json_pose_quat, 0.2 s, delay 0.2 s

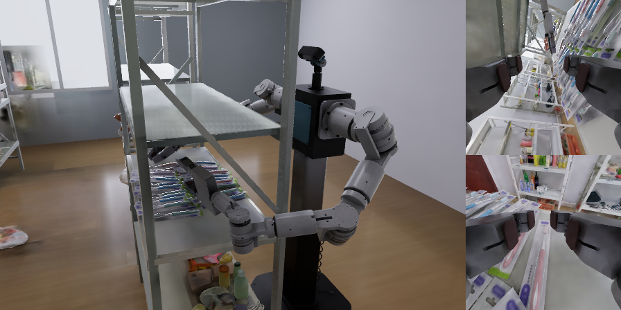R 700 -468 63, 84 25 -47, 28 -96 0, 45. L 630 57 182, 16 -99 -4, -23 0 -97, 102. Camera 892 1350 733, -32 -88 -34, -94 34 0
{"right": {"position": [0.700, -0.468, 0.063], "rotation": [0.074, -0.850, -0.123, -0.507], "gripper": 0.045}, "left": {"position": [0.630, 0.057, 0.182], "rotation": [0.023, 0.138, -0.708, 0.692], "gripper": 0.102}}

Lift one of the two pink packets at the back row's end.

{"right": {"position": [0.700, -0.468, 0.060], "gripper": 0.047}}
